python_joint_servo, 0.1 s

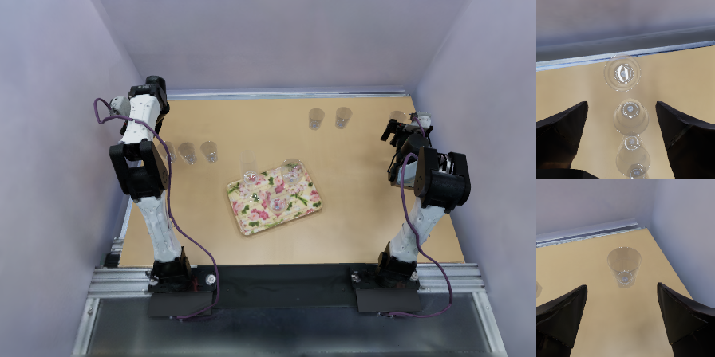R joints -15 113 44 68 0 0, 493 -437 121, 97 -26 -4, -26 -97 0, 83. L joints 7 125 117 -69 -43 -70, 446 456 149, 6 69 -72, 99 -11 -2, 83. Camera -160 35 948, 48 1 -88, -1 -100 -1
right.servo_j([-0.270, 1.971, 0.762, 1.194, -0.002, 0.005])
right.gripper.move(0.083)
left.servo_j([0.127, 2.174, 2.040, -1.200, -0.745, -1.222])
left.gripper.move(0.083)

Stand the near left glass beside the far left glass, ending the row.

finish()
